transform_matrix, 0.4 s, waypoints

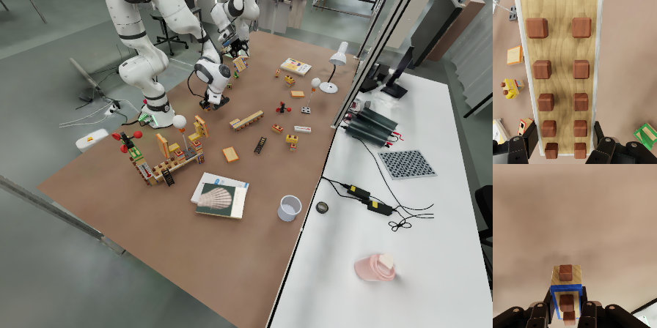R 187 -338 58, -50 8 -86, -17 -99 1, 32. L 208 154 171, 60 9 -79, -70 -40 -58, 64. Camera 865 -1173 860, -23 55 -80, 89 46 6
right matrix: 0.848 -0.170 -0.502 0.187 -0.152 -0.985 0.076 -0.338 -0.508 0.012 -0.861 0.058; gripper: 0.032
left matrix: 0.372 -0.705 0.604 0.208 -0.910 -0.405 0.089 0.154 0.182 -0.583 -0.792 0.171; gripper: 0.064

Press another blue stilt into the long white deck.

right matrix: 0.851 -0.172 -0.496 0.180 -0.150 -0.985 0.085 -0.338 -0.503 0.002 -0.864 0.065; gripper: 0.000
left matrix: 0.372 -0.705 0.603 0.208 -0.910 -0.404 0.089 0.154 0.181 -0.582 -0.793 0.171; gripper: 0.024
